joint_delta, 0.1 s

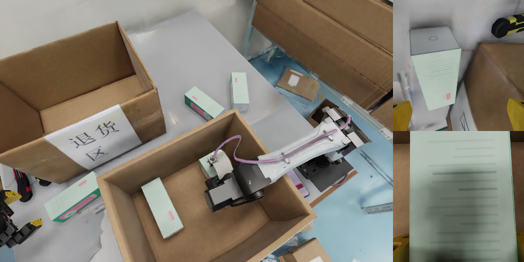R joints 82 119 95 -63 27 82, 132 -84 76, 46 -1 -89, -1 -100 1, 68. L joints 7 83 67 -53 19 -99, 327 463 154, 38 -29 -88, 92 25 32, 83. Camera 10 86 777, 40 -24 -88, -52 -86 0

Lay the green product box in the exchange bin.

R493502499518524495459 L501500497504504499500
